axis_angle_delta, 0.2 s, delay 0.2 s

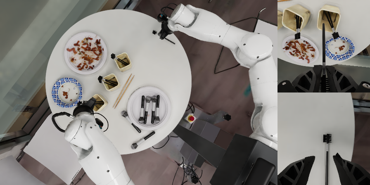R 550 -455 88, 30 1 -95, -1 -100 -1, 29. L 669 97 307, 42 -20 -88, 14 98 -15, 4. Camera 457 -30 1112, 3 -5 -100, -87 -49 0

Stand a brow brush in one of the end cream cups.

right position: -0.1 -0.8 -0.5; rotation: -0.77 0.50 -0.40 1.2; gripper: 3.0
left position: 0.2 0.0 0.4; rotation: 0.58 -0.30 -0.76 1.8; gripper: 0.0
